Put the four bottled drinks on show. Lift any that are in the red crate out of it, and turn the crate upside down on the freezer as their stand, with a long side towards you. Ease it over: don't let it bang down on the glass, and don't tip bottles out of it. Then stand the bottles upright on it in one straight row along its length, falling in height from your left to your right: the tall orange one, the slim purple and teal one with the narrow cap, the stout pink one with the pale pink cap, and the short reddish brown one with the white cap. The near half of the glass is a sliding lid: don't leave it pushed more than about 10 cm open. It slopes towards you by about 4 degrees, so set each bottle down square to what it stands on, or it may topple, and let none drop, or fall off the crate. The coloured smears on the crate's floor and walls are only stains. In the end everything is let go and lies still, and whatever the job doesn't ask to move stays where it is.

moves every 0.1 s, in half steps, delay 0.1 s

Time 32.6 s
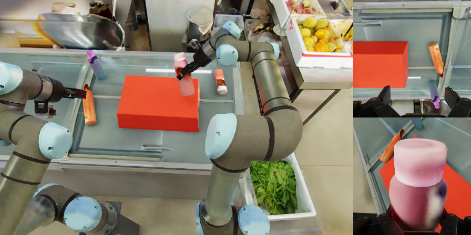C559 R499700425434575496543542580069 L402661367504586551400501506088

R432546507554464537490
R436540499554464535490
R444532493553468532490
R453524488549474528490
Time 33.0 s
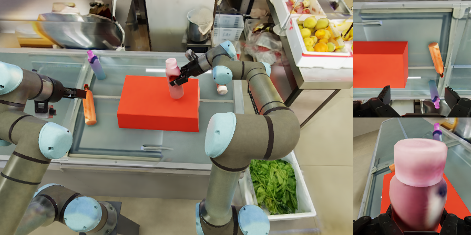C559 R488707425419559503516517597069 L402661367504586551400501506088

R461518484543480524490
R473512485533484518490
R482508489522490511490
R492506496508496504490
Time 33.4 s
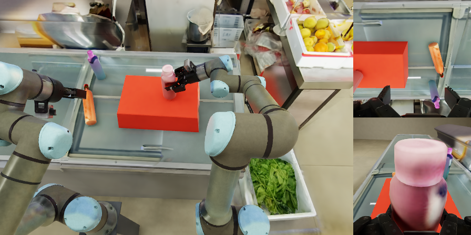C559 R482710423412547506504495600069 L402661367504586551400501506088

R498504500
hold
hold
hold
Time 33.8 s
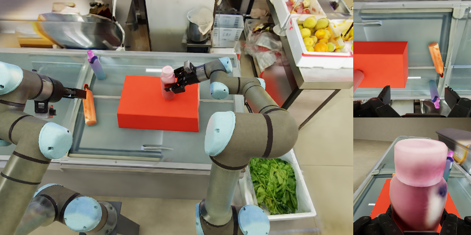C559 R482710423412547506504495600069 L402661367504586551400501506088

hold
R498502500
R500504500
R500506500
R500506500
R500506500
R500508500
R500508500
